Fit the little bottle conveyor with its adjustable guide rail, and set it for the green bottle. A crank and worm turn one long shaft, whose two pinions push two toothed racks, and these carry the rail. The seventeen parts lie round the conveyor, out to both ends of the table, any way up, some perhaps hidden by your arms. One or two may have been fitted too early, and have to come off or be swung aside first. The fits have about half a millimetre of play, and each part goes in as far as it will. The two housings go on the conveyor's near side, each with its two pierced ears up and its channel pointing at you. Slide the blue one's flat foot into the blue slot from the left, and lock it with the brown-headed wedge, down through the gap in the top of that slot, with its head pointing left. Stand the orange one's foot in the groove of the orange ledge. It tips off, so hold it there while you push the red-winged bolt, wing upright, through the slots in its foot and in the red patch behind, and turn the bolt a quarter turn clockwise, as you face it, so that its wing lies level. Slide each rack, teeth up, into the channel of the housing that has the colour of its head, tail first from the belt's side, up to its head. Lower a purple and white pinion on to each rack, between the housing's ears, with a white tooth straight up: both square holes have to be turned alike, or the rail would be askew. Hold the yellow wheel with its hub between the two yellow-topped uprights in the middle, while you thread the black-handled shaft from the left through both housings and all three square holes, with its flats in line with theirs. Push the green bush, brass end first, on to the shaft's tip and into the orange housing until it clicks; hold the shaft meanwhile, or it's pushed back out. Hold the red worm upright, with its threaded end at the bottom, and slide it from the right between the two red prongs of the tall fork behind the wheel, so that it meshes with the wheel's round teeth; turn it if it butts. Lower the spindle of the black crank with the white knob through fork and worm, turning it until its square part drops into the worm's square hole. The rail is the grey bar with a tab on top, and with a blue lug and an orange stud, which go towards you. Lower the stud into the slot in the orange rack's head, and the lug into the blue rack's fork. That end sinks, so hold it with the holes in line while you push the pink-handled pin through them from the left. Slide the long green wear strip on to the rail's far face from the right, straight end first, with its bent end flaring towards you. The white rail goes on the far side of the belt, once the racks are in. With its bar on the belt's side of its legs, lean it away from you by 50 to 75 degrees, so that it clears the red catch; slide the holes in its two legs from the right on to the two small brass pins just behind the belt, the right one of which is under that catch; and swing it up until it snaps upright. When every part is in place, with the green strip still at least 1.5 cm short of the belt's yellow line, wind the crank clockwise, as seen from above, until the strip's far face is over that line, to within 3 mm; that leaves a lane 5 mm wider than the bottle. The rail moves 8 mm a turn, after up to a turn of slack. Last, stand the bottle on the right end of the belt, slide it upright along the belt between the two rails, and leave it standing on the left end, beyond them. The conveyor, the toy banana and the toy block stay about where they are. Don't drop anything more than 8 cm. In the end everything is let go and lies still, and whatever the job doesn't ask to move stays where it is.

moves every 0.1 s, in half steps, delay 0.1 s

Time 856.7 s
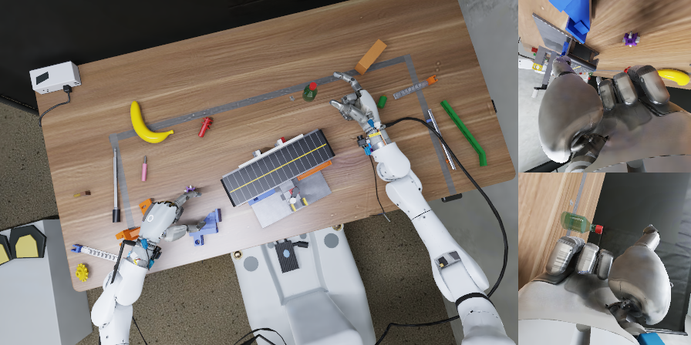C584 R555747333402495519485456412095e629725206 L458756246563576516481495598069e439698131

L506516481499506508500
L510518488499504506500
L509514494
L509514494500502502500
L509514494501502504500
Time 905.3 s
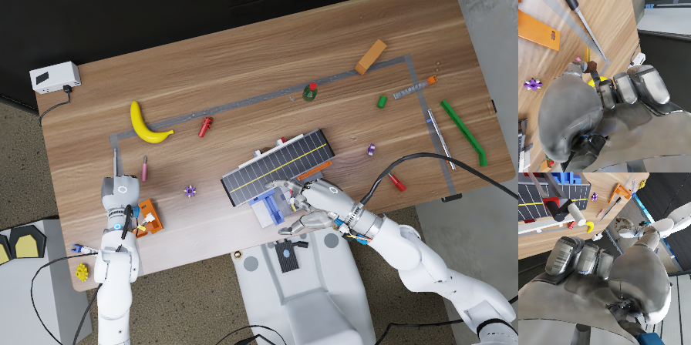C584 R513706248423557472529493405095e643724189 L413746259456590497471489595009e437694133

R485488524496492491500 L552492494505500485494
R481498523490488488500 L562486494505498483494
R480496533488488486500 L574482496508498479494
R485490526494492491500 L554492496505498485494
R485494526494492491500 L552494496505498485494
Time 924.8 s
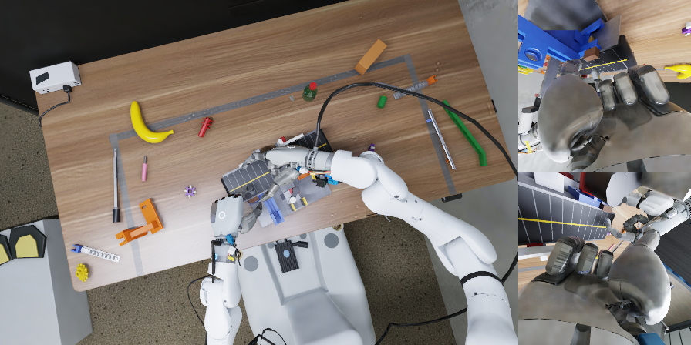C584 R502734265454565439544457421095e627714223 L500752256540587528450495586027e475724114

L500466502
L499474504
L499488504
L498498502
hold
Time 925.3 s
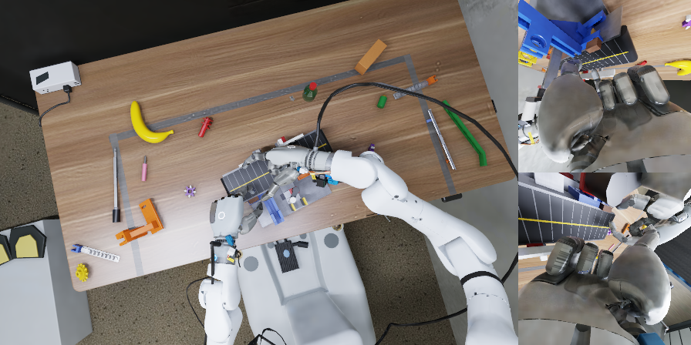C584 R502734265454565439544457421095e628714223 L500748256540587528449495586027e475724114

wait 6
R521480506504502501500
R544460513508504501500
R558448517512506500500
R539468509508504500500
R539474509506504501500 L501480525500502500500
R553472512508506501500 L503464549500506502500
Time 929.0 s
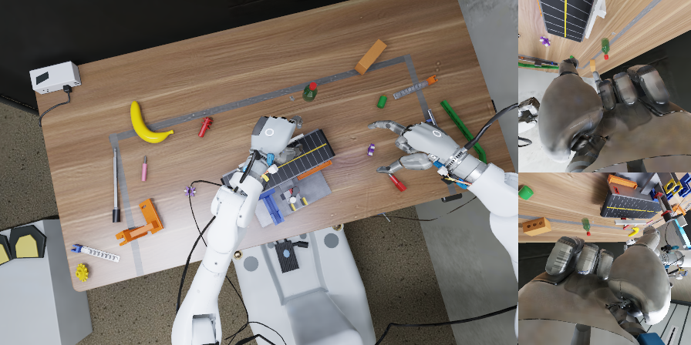C584 R578716286441580493518505402095e665706180 L529727295532593516497484599039e466719173

R552504516508508501500 L543522486500512508500
R554504516508508501500 L541520489500512508500
R562500518510508500500 L556526484500516508500
R577502523512510500500 L571532479500520510500
R552502516508506501500 L547520489501512506500
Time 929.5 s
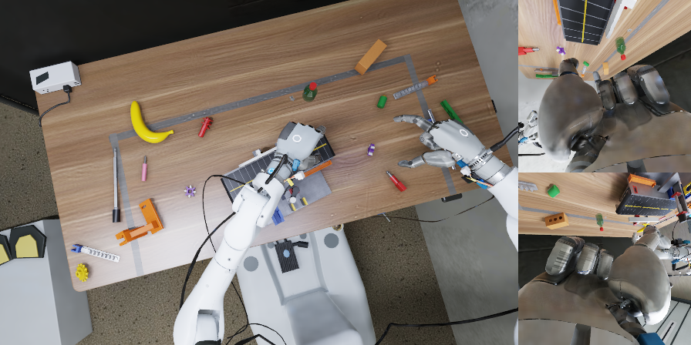C584 R593716290440580504512514402095e665708175 L543734291526596513512483598039e468718176

R525504509 L549518489501512506500
R506500501 L558526487502516511500
L574532477502520511500
L547518489501512506500
L547518489501512506500
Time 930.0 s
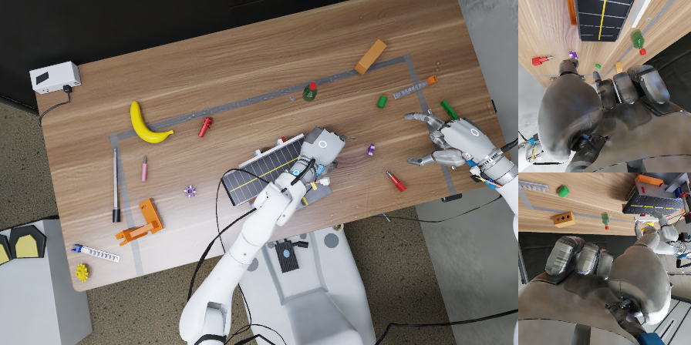C584 R598717292440580507510516402095e665708173 L556740287520597512525483595039e472718180

L558526485502516509500
L574530477500520510500
L549518487501514506500
L549516491501512506500
L558526487502516511500
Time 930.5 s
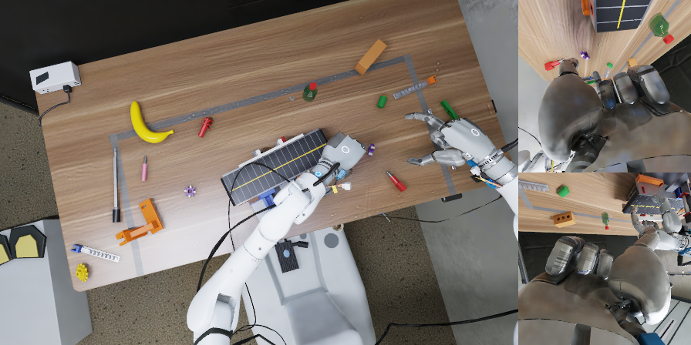C584 R598716292440580507510516402095e665708173 L568745284515598511537484592039e476717185

L574530477502520511500
L551514487501514506500
L549516489501512506500
L558524485502516511500
L574530475502520511500
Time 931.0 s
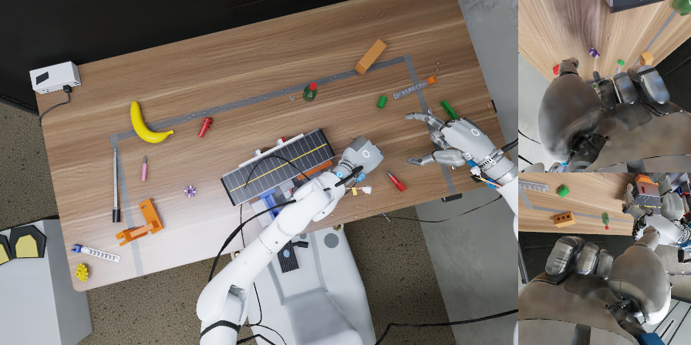C584 R598716292440580507510516402095e665708173 L581752280508599511549487586039e482715190

L551514487501514506500
L551516489501512506500
L560524485502516511500
L574530475502520511500
L553514488501514506500
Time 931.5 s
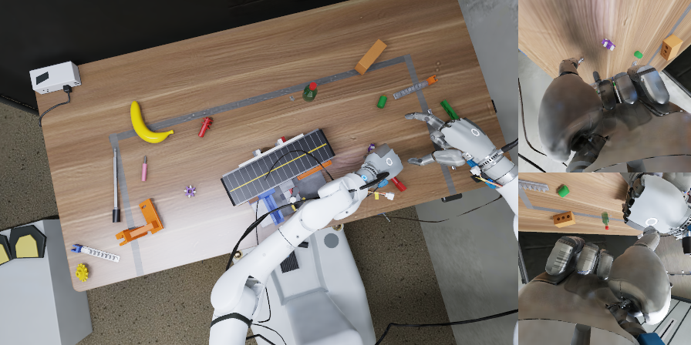C584 R598716292440580507510516402095e665708173 L594759276501599511561490578039e491712196

L551514487501512506500
L556520486500514508500
L561522479500516508500
L549514487503514507500
L532508490501510504500
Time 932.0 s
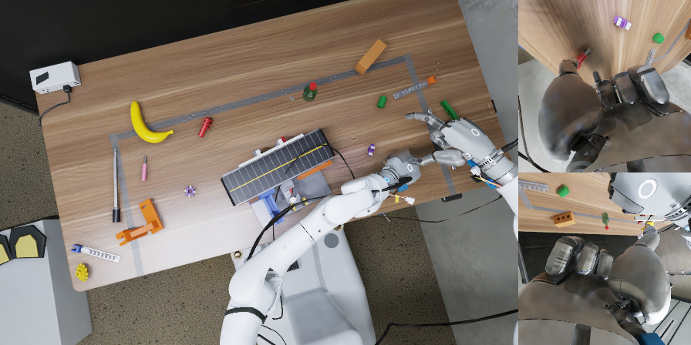C584 R598716292440580507510516402095e665708173 L608764273496599513571494570039e502708201

L522514494499506504500
L515520499
L511522496500504502500
L509518496
L509518496502502502500
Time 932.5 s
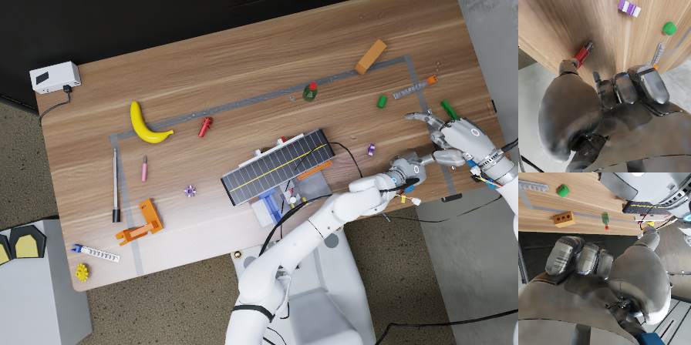C584 R598716292440580507510516402095e665708173 L610768273495599513573495568039e506705202

L509516494
L509516494500504502500e508486510
L509518496e508484510
L502510502
hold
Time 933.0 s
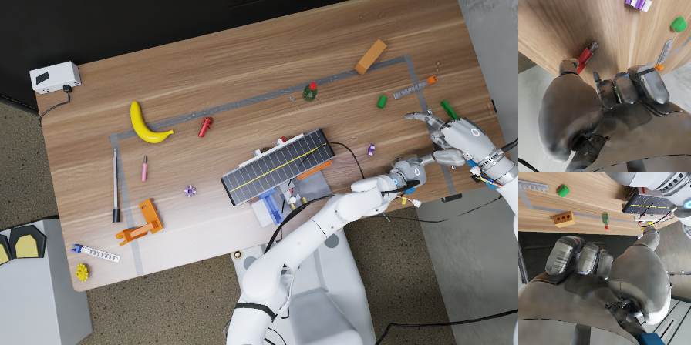C584 R598716292440580507510516402095e665708173 L612771272494599513574495567039e508704203

L503502496
L503502496
L503502496
L501502496
L501502496
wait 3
L503516496
L505526497502500502500
L503530496
L505522495502502500500
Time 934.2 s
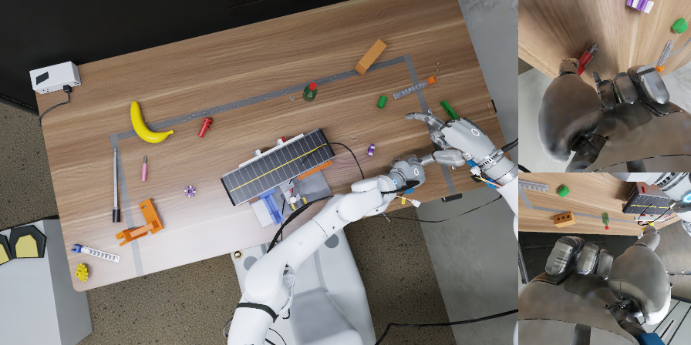C584 R598716292440580507510516402095e665708173 L612774272493599515574496567039e509704203

L503516496
L500516498
L500518498
L500518498
L500518498
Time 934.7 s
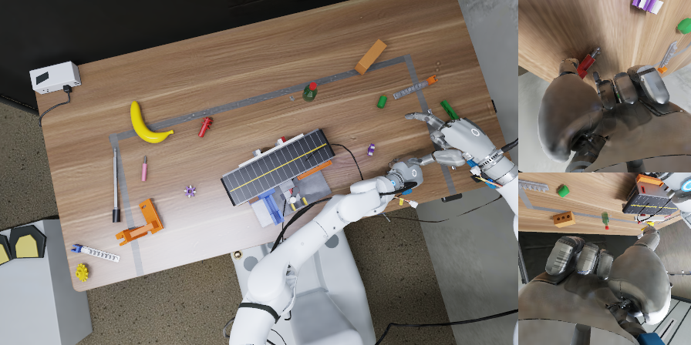C584 R598716292440580507510516402095e665708173 L613778272493599516575495566039e510704203

L502514498
L500508498500500500460
L503502496500500500460
L503502496500500500490
L500502498500500500491
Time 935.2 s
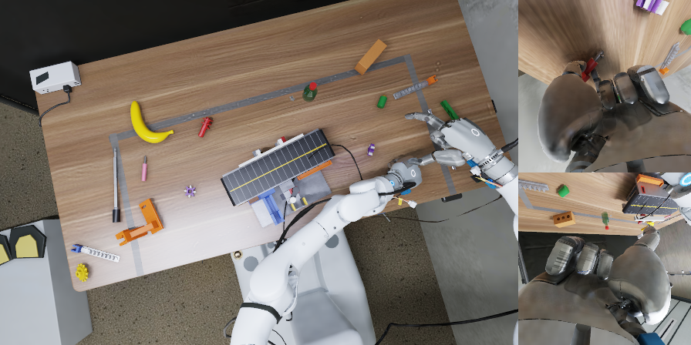C584 R598716292440580507510516402095e665708173 L613780272493599516575495566012e511704203

L500502498500500500491
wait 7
L496472499
L494444501
L474434507507494497491
L451442513513490496491
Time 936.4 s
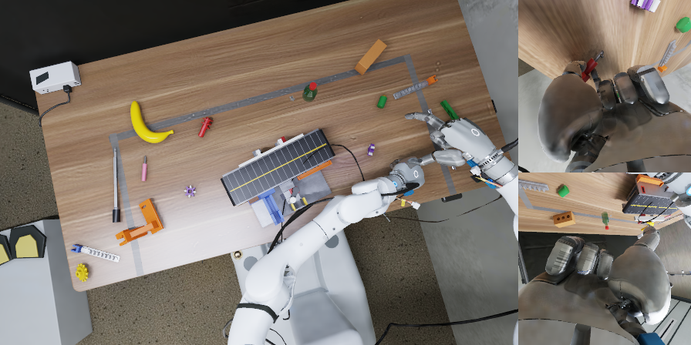C584 R598716292440580507510516402095e665708173 L612771272493598517574494567012e506705202

L435454508515490499491
L453480503508494500491
L455478504509492498491
L446468508511490498491
L435460508513488498491
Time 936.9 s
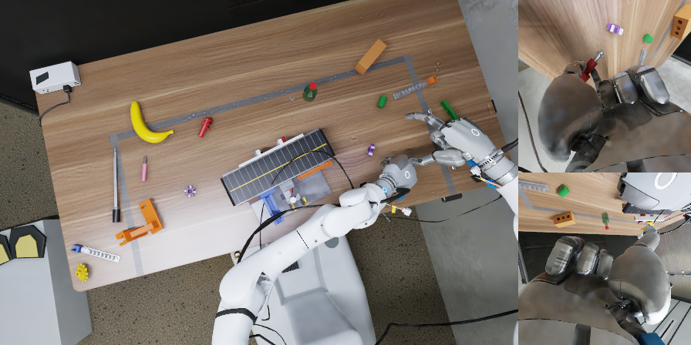C584 R598716292440580507510516402095e665708173 L600762274493596527569485571012e492710198

L454478506508492500491
L455478504509492498491
L446468506513490498491
L433460510515488499491
L455478504508494500491
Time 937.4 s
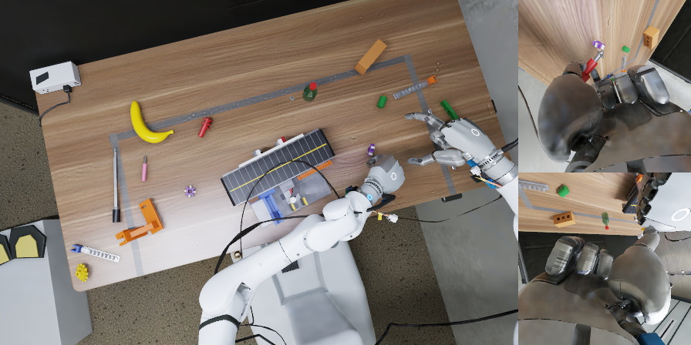C584 R598716292440580507510516402095e665708173 L587753275491593536563477574012e481713193

L455478504509494498491
L446466506513490498491
L433458510515488499491
L456478504508492500491
L454480506508492500491
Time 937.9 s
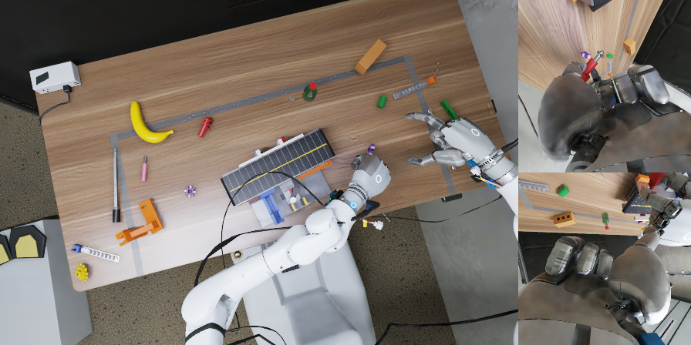C584 R598716292440580507510516402095e665708173 L576746277490589544557469576012e471714187

L446468506511490498491
L433458510515488497491
L456478504508494500491
L457480502508494500491
L448466506513490498491
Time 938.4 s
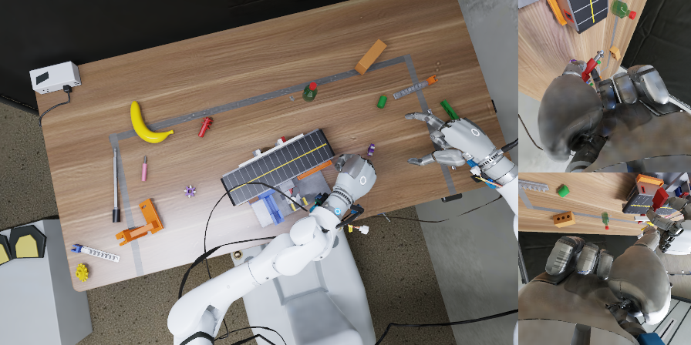C584 R598716292440580507510516402095e665708173 L565739278488585551552462577012e465713181

L433458510515488497491
L457478502508494500491
L455480502508492500491
L448468504513490498491
L435458508515488499491
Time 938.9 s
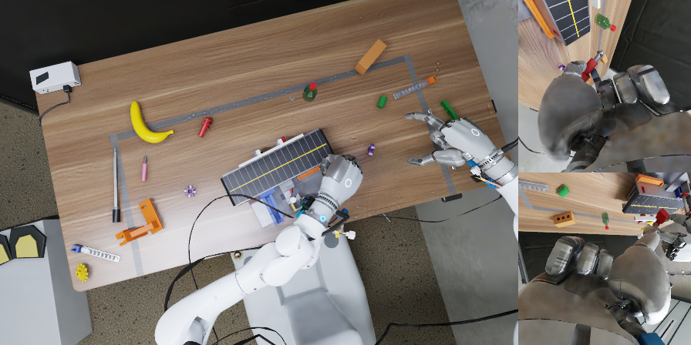C584 R598716292440580507510516402095e665708173 L554731279485580558545453576012e458712175

L456478504508494500491
L456476504508494500491
L448468506513490498491
L435458510515488499491
L459480502508492500491
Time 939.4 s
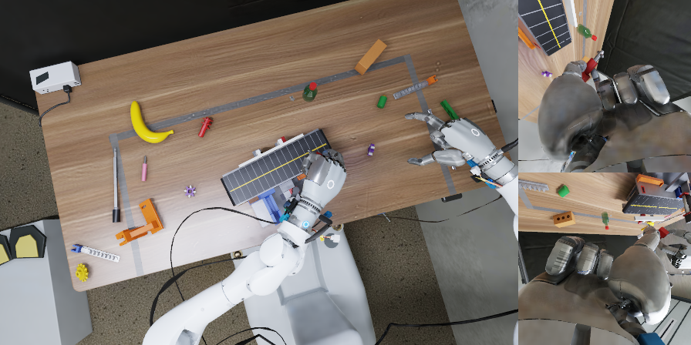C584 R598716292440580507510516402095e665708173 L541722281481573565539444574012e452710169

L456478504508492500491
L448468504513492498491
L433458508515488499491
L457478502508492500491
L461478503508494500491
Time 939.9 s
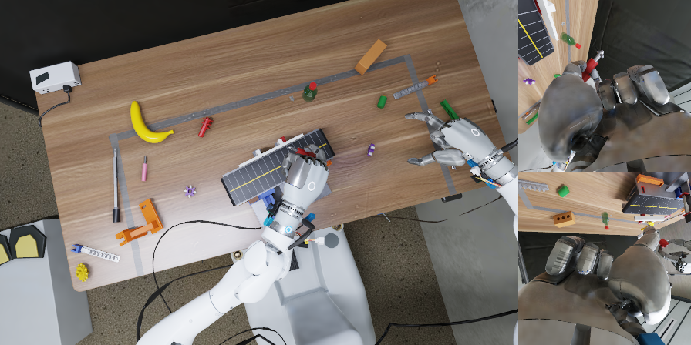C584 R598716292440580507510516402095e665708173 L529714283477567570532437571012e447707163

L450468507513492498491
L433458510515488499491
L459478502508492500491
L459476502508492500491
L450466505513492498491
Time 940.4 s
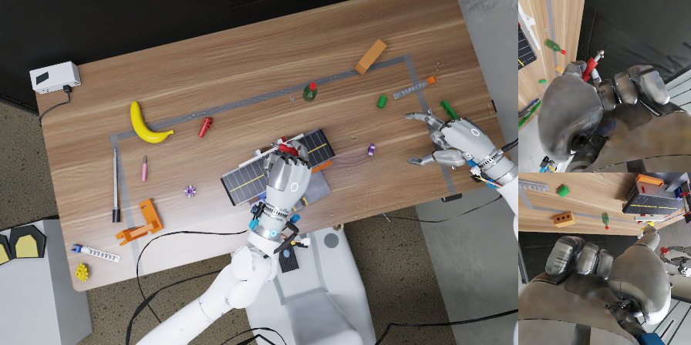C584 R598716292440580507510516402095e665708173 L518707284473561575526430566012e443704158

L454470507512492500491
R472494497488504510488 L477494502
R442490493474508519488 L496502499
R421488487469506523484
R421486487471504523490
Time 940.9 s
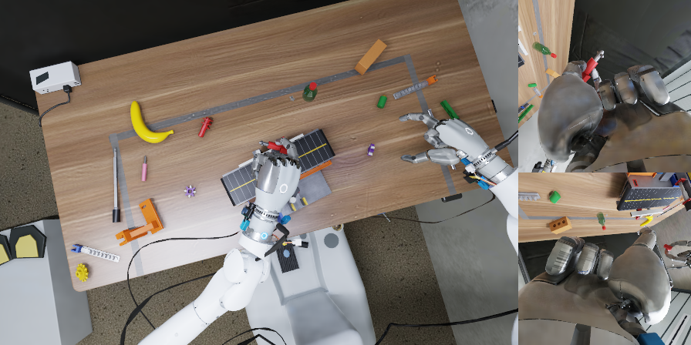C584 R590715291432573499503502400077e664709174 L512703284470557577524427563012e442703155

R423484487471506525484
R423482489471506525489
R423482489473506525484
R423482489473506525489
R423482489471506525500
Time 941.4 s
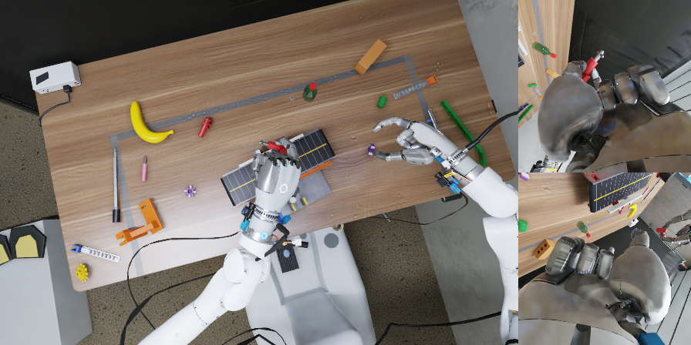C584 R572713289417554487498475403048e658714179 L512703284470557577524427563012e442703155

R423480489473506525500
R424478492473506525500
R423478489473506525500
R422476491473506525500
R422476491473506525500
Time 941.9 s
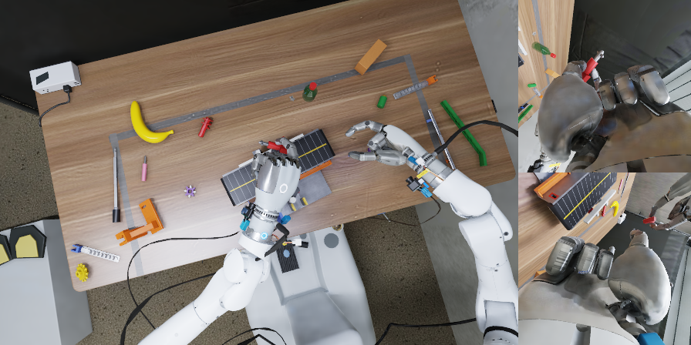C584 R557711287407533482499452412048e648721185 L512703285470556577524426563012e442703155

R424476492473506525500
R422474491472506527500
R427476490473506525500
R434476492477506522500
R446478494484504517500
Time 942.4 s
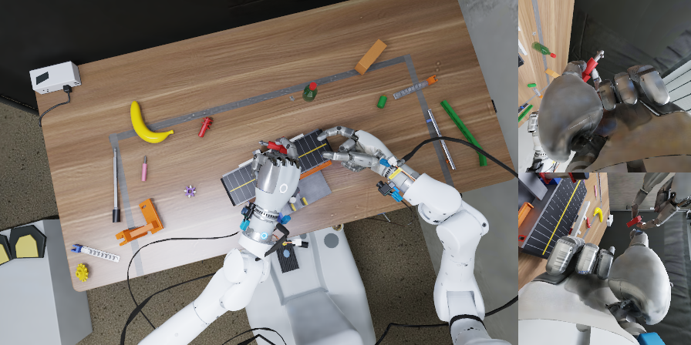C584 R540708285402509484506431428048e629730190 L512703285470556577524426563012e442703155

R456484494490502510500e466506508
R467490494495500505500e490500508
R476498497498500502500
R480500498
R478498496498500502500
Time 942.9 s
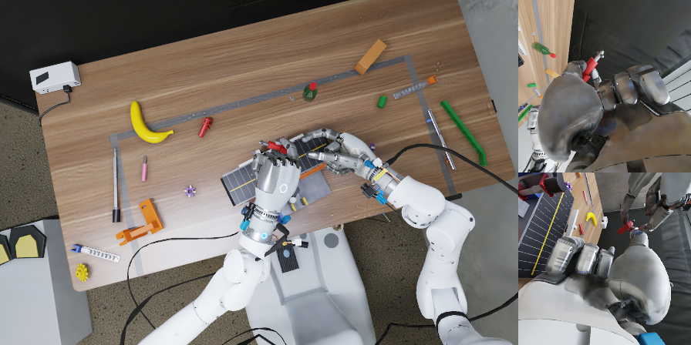C584 R531705284401501485509427432048e620732192 L512703285470556577524426563012e442703155

R482500499
R482500499498500502500e515496507
R484500499e523494506
R490506498
R494502499
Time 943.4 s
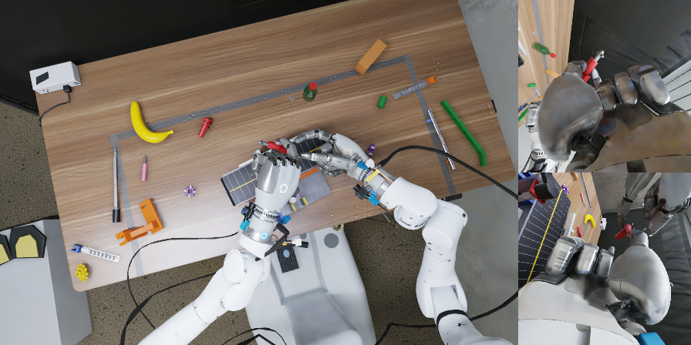C584 R527705283401499486510426433048e620732193 L512703285470556577524426563012e442703155

hold
hold
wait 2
R485500501
R475500501498498498500
R473498501
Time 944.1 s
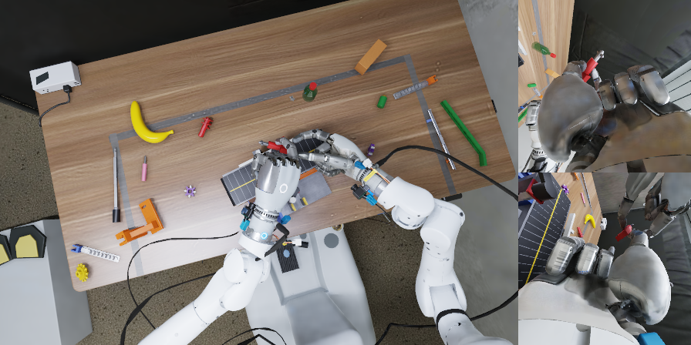C584 R524705283401500485510426434048e619732194 L512703285470556577524426563012e442703155

R477494504498498498500e509490528
R485496503e521488526
R489500504
R487500502
R484500497
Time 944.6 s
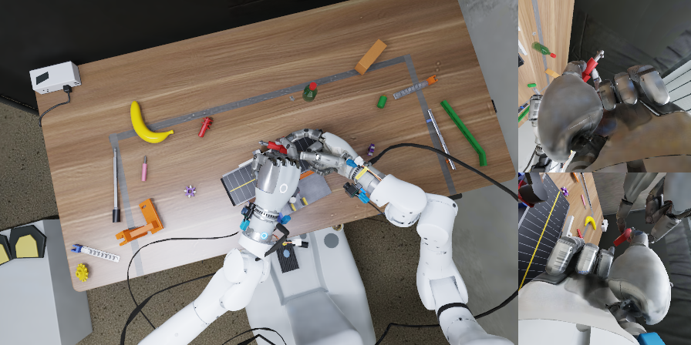C584 R520705283401501484509425435048e620730198 L512703285470556577524426563012e442703155

R484498499e524492513
R490500500e534488515
R498506500500500498460
R502504500500500498460
R500500500500500500474
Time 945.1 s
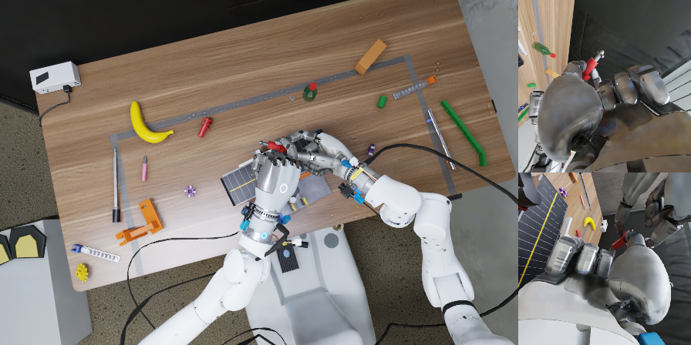C584 R518704283401501484510425435028e623729200 L512703285470556577524426563012e442703155

R500502500500500500474
R500502500500500500474
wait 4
L500500500500500500524
L500500500500500500524
L500500500500500500517
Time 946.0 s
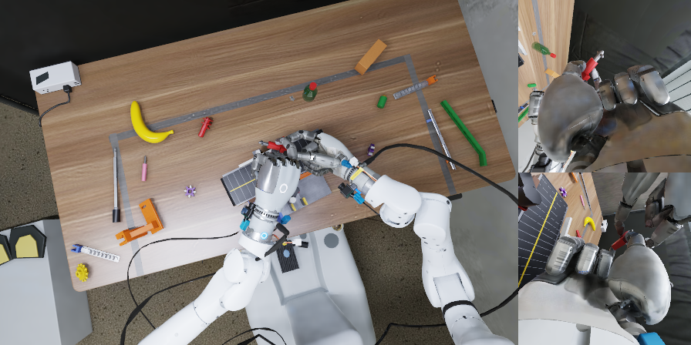C584 R518705283401501484510425435028e623729200 L512703285470556577524426563021e442703155

hold
hold
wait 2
L505490487
L509478473
L517462454
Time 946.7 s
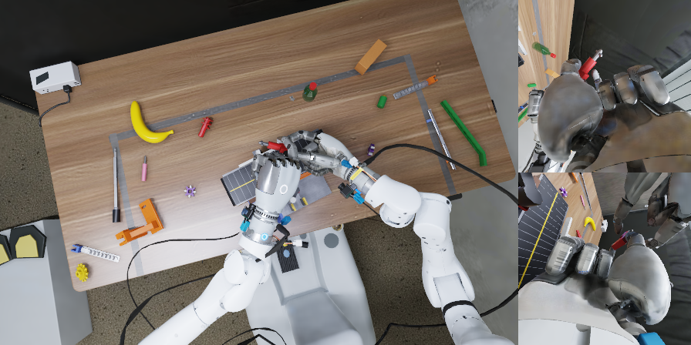C584 R518705283401501484509425435028e623729200 L512702283470557577524426563030e441703155

L519456441
L514472460
L507494483
L500504498
L500502498
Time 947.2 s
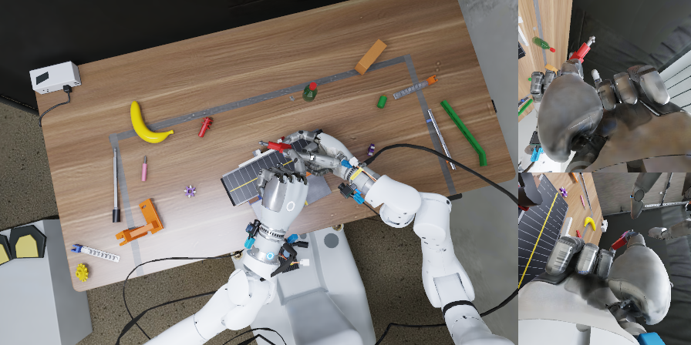C584 R518705283401501484509425435028e623729200 L515695275470556577524426563030e439699151

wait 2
L476514487495498495507
L452528477490496490507
L437540470488494490500
L454536475489496496500
L454536475489494496507
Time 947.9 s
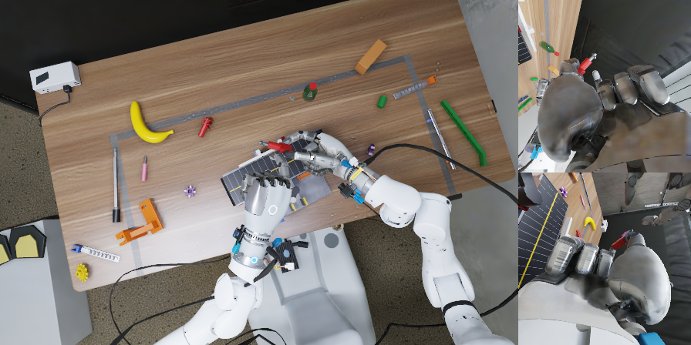C584 R518705283401501484509425435028e623729200 L506699272472562573517428568036e435693145

L446534473489494492507e483448452
L437540470488494490500
L457544471487496493500
L455544471487496495507
L446536471489496492506
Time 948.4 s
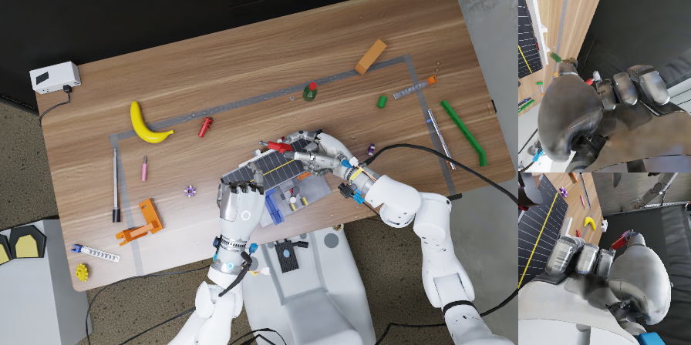C584 R518705283401501484509425435028e623729200 L494706266476571566506433574045e431680135

L435542469487494493500e510460435
L456568463481496492500
L446588453476494487507e529536412
L434586449476492485507e541566394
L417592445475488481500e548576389
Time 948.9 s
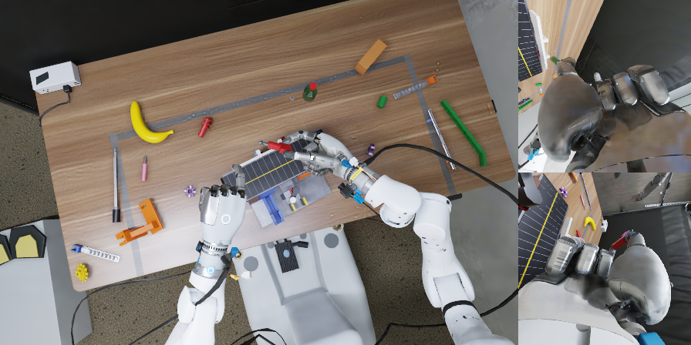C584 R518705283401501484509425435028e623729200 L483707263477575563504436577053e433675124

L433576457481488482500
L447552468487490485500
L442538471488492488500
L433542469486492487500
L452534475490494490500e520518467
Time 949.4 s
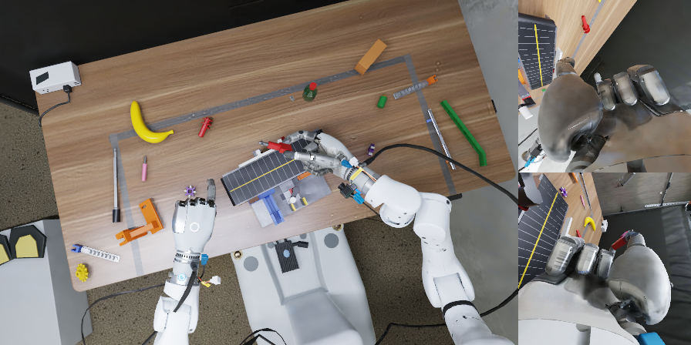C584 R518705283401501484509425435028e623729200 L469718255482584552492446584053e440684110

L452534477490494490500e519516473
L444532473490492488500
L430534472490490488500
L452532477492494490500
L452532477490494490500
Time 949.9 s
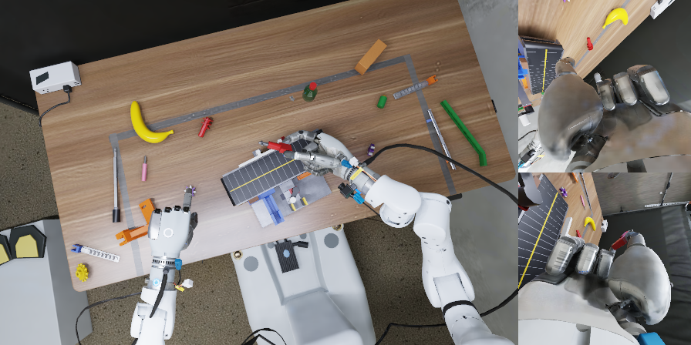C584 R518705283401501484509425435028e623729200 L456725250488589544483454587053e444686104

L446532473488494490500
L434538471488492490500
L453530479491494492500
L452528477492494490500
L446530473490494488500
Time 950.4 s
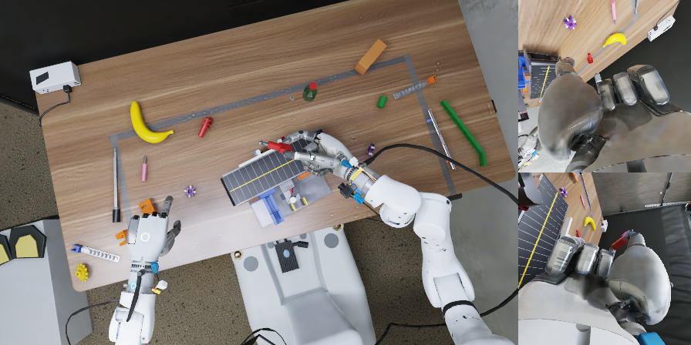C584 R518705283401501484509425435028e623729200 L444732244494593536475463590053e444686102

L432538471488492490500
L453528479491496492500
L453526479491496492500
L446530475490494490500
L432534473488492490500
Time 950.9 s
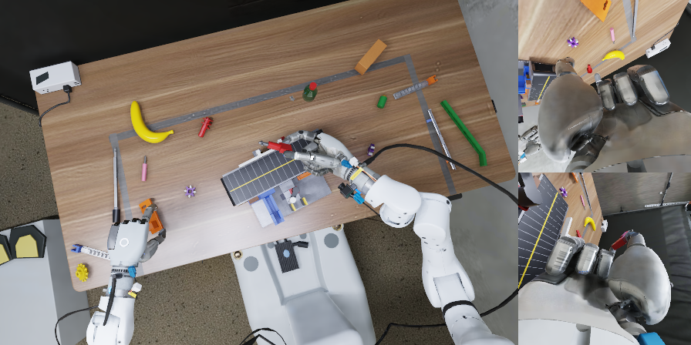C584 R518705283401501484509425435028e623729200 L430740238502596527467475591053e443684103

L452522483491496492500
L452522485491496492500
L447528480490496490500e490502520
L434534473488494490500e489502524
L452518485493494493500
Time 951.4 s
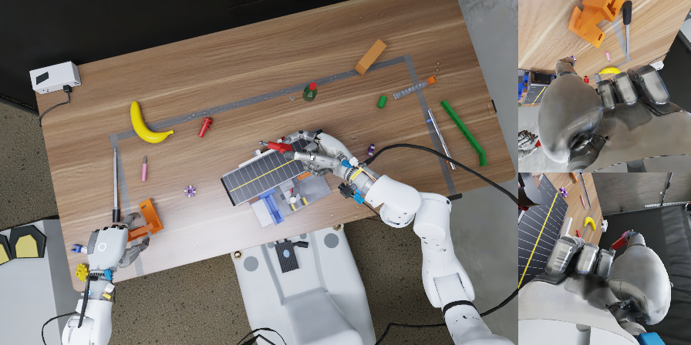C584 R518705283401501484509425435028e623729200 L419747232509598519462485591053e441683106

L450516486493494495500
L452524483492496490500
L445526479491494492500
L452516487493496495500
L469506494
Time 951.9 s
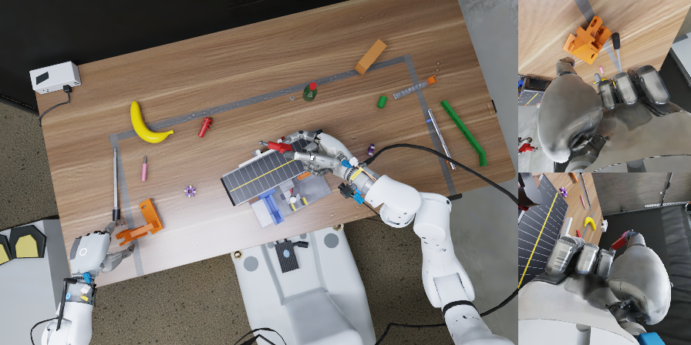C584 R518705283401501484509425435028e623729200 L406753227517598513457496590053e439683112

L480512498498498500500e499516516
L489516502498498498500e502524513
L494520501
L491510504
L493508503
